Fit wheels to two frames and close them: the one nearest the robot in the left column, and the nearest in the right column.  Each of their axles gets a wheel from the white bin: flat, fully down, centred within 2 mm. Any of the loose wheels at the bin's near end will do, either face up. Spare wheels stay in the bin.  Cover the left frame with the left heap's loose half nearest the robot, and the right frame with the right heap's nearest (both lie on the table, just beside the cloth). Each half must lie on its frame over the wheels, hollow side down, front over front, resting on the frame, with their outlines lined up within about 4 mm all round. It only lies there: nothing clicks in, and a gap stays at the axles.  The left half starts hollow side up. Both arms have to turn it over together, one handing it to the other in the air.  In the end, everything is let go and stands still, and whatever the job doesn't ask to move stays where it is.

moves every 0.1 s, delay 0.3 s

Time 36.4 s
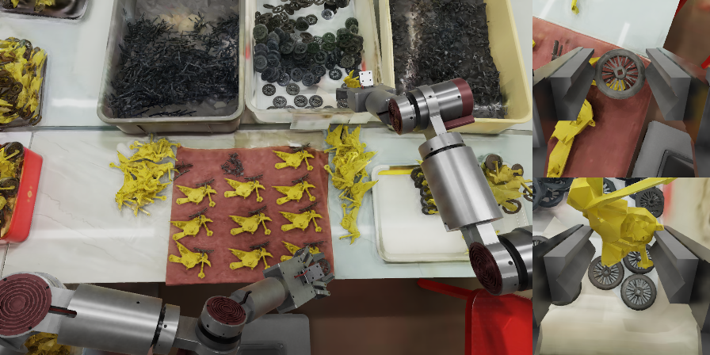C571 R556692374504577563599490506039e577617259 L532701263555581522538500407037e421614248

R501502499 L499502501
R500502500 L499502500
R500503500 L498502500
R500502500 L498502500
R501502499 L498503500
R501503499 L499503500
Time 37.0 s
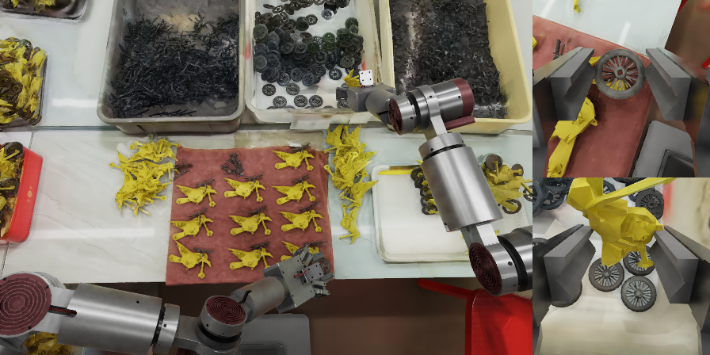C571 R556692375504577564599490506039e578617259 L532701263555581523538500407037e421615248

R500503499 L499503500
R500503500 L498502500
R500502500 L498502500
hold
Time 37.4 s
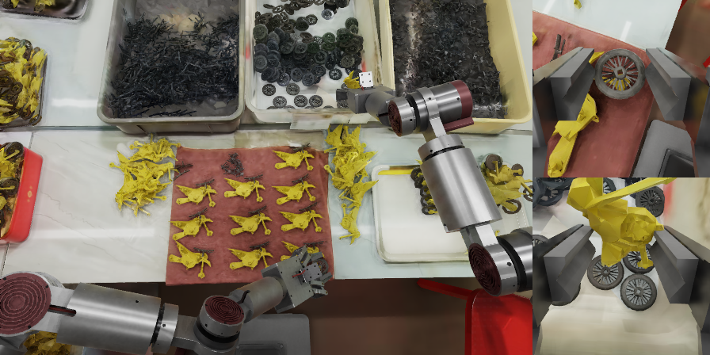C571 R556693374504577564599490506039e578618258 L531702263554581523538501407037e420615248

hold
hold
hold
L501499500
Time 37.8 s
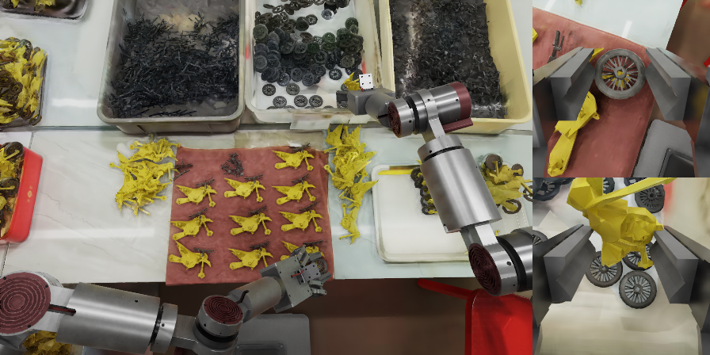C571 R556694374504577563599490506039e578618258 L530702263554581523538501407037e420615248

L501498500
hold
hold
hold
hold
L501499499
L502498498
hold
hold
hold
hold
L500500501
L499500502
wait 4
L500500501
L500499502
hold
hold
hold
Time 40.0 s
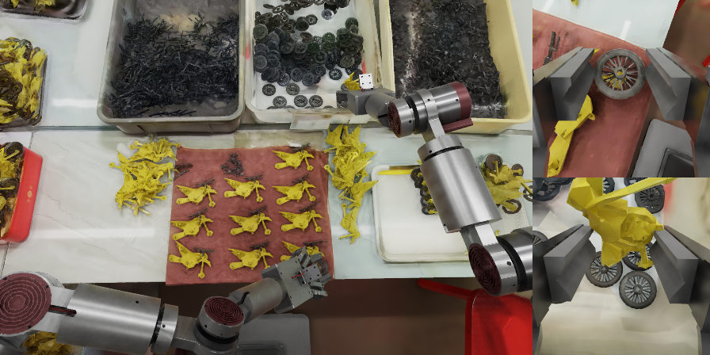C571 R556694374504577563599490506039e578618258 L531702262554581522538500407037e420615248

hold
R500502500
R500503500 L500501500
R500502500 L500502500
R500502500 L500502500
hold
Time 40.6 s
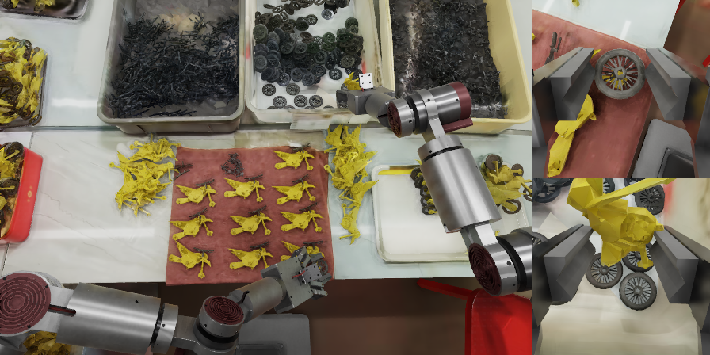C571 R556694374504577564599490506039e578618258 L531702263554581522537500407037e420615248

R500501500 L500501500
R500502500 L500502500
R500503499
R500503499 L500502500
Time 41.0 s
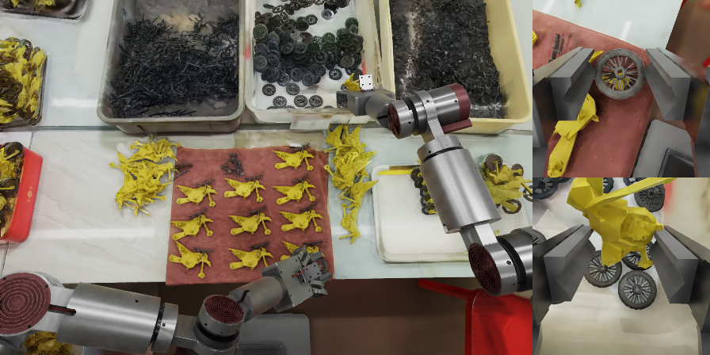C571 R557695374504577564599490506039e578618259 L531702263555581523538500407037e420615248

hold
R499502500 L500502500
R499503500 L500503500
R500502499 L500503500
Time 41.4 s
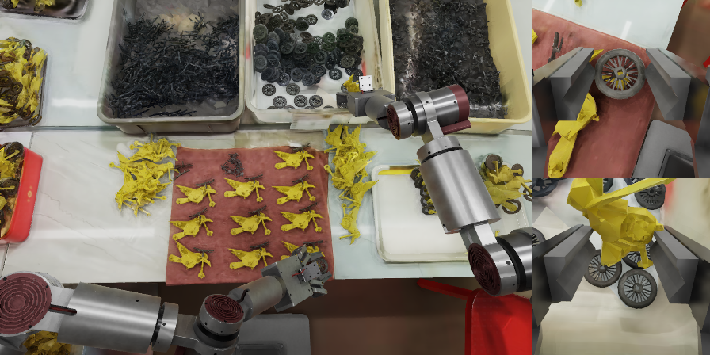C571 R557696374504577563599490506039e578618258 L531702263555581523538500407037e420615248

R500502499 L500503500
R500503499
hold
hold
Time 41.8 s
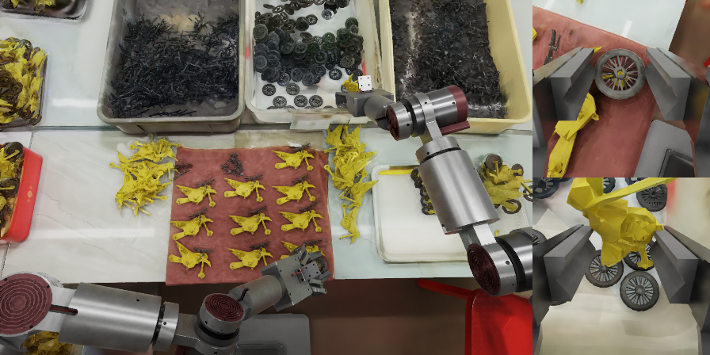C571 R556696374504577564599490506039e577618258 L531703264554581523538500408037e420616248

hold
hold
R500501500
R500502499
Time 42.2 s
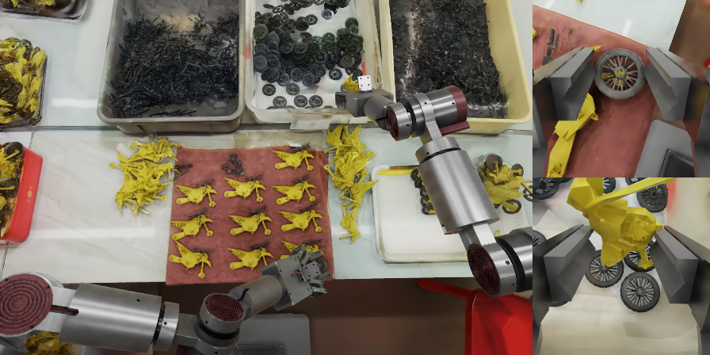C571 R556696375503577564599490506039e577618258 L531704264554581523538500408037e420616247

hold
R500502499
hold
hold
hold
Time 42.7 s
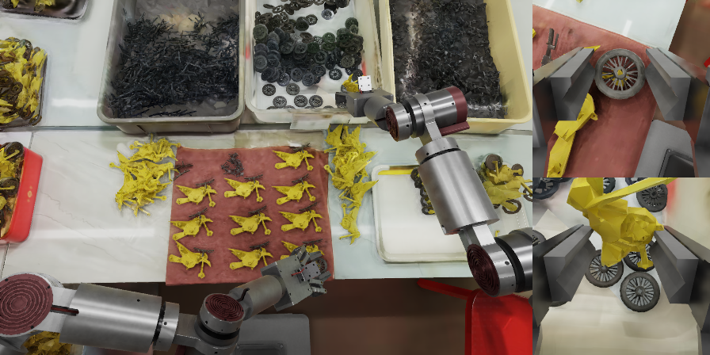C571 R556696375504576564599490506039e577618258 L531704264554581523538500408037e420616247

R500500500
R500498500
R500495501
R500494501
R500491501
R500489501
R501489502
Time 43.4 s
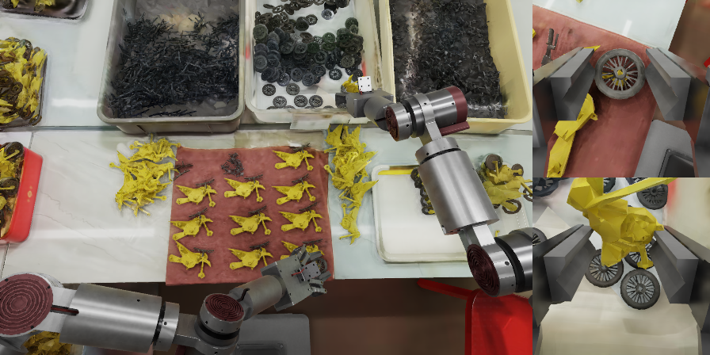C571 R556696374504577564599490506039e577618258 L531704264554581523538500408037e420616247

R501489503
R501493502
R500496501
hold
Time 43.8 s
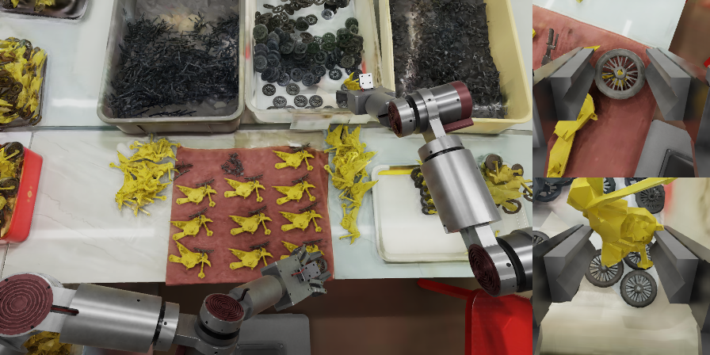C571 R556693374504577563599490506039e578618258 L531704264554581523538500408037e420616247

hold
hold
hold
L500500500500500500514
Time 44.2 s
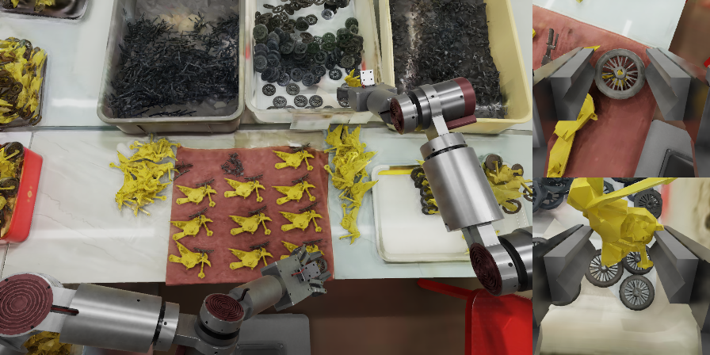C571 R556691374504577564599490506039e578618259 L531704264554581523538500408037e420616247

L500499500500500500509
L500499500500500500505
hold
L499498500
L499496500
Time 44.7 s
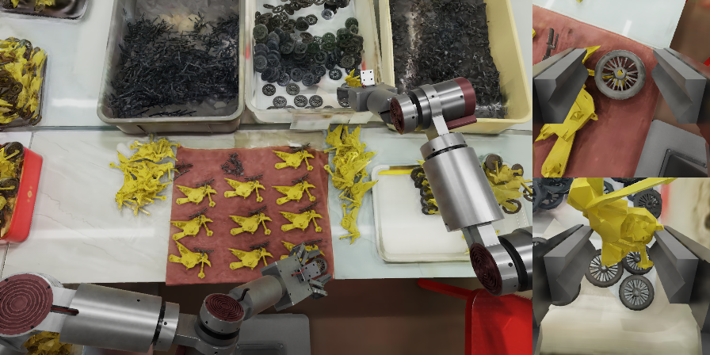C571 R556691374504577564599490506039e578618259 L531704264554581523538500408047e420616247

L500490500
L500485500
L500479501
L500474502
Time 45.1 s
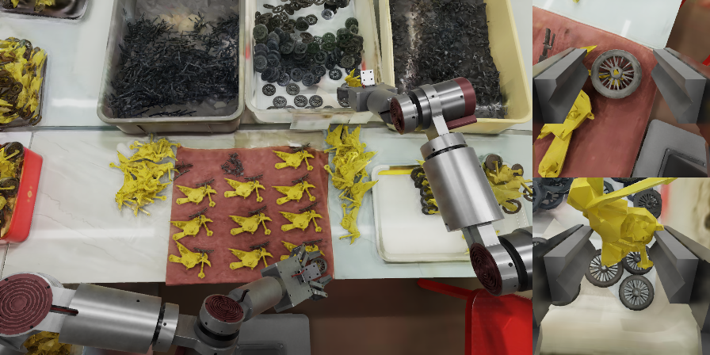C571 R556691374504577564599490506039e578618259 L531704263555581522538500407047e420616248

L501483502
L501494501
hold
hold
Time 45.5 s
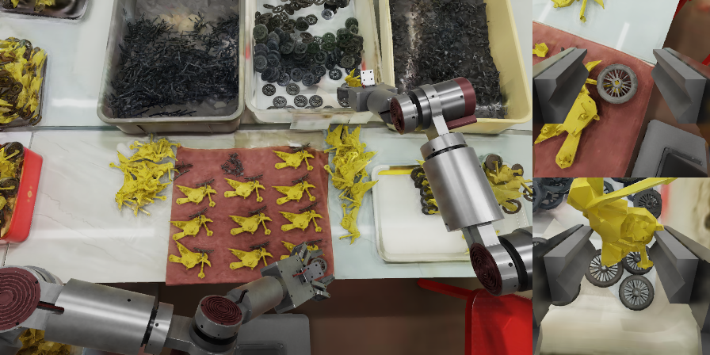C571 R556691374504577564599490506039e578618259 L531695263555581522538500407047e419611249

L498497506498497499500e498499501
L494491522494490497500e491498505
L487482542488482494500e482496510
L480472559482474490500e473494514
L472461574476467486500e464493516
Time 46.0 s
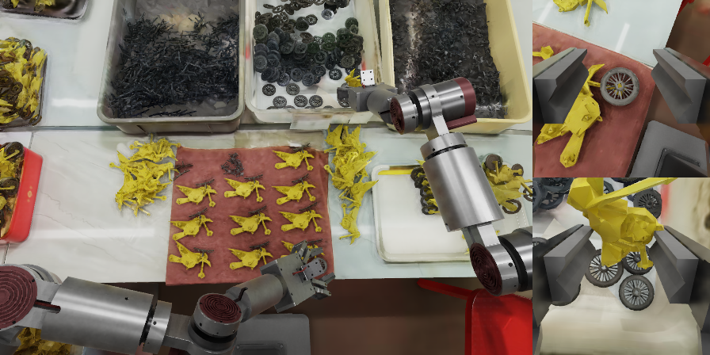C571 R556691374504577564599490506039e578618259 L530693265555581522541498409047e418610250

L465451583473464481500e457492516
L459440588471462476500e452492515
L451428592470462472500e449491512
L444419590471463469500e448491508
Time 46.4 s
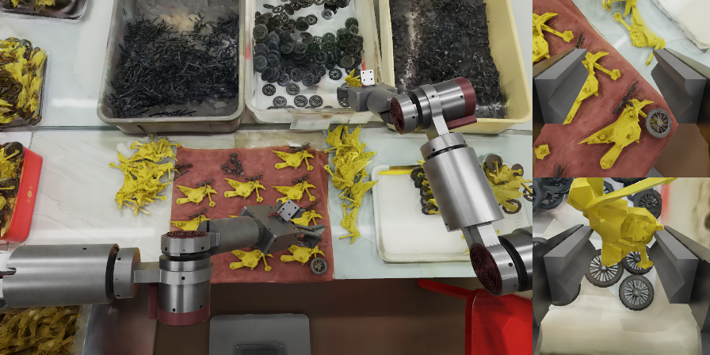C571 R556691374504577564599490506039e578618259 L521681290559578522570465437047e406608256

L439415583474467467500e450492504
L435412576478472466500e453493501
L432415567481475468500e458493498
L437426553485480472500e465495497
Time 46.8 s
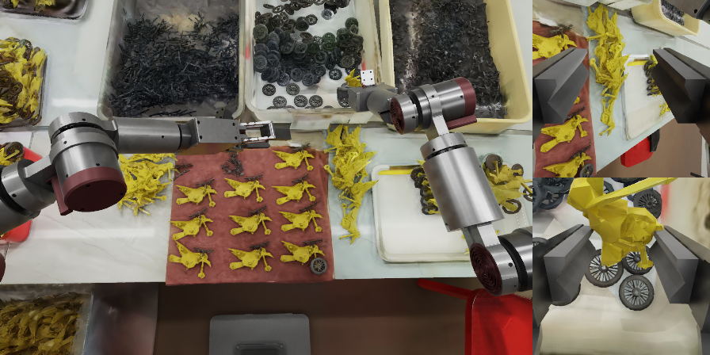C571 R556691374504577564599490506039e578618259 L501650326575560528562421502047e386605260

L450444537491487479500e475496497
L468467521495493487500e485498498
L487487508498497495500e494499499
L498498501
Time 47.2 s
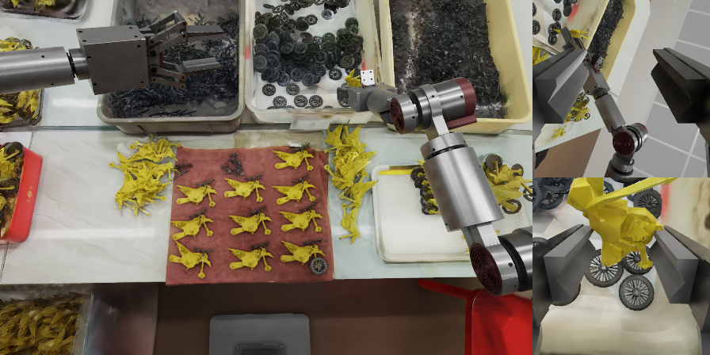C571 R556691374504577564599490506039e578618259 L478621350584536542521409536047e371602259

L500500500
hold
hold
R494500499500501503490e499500500
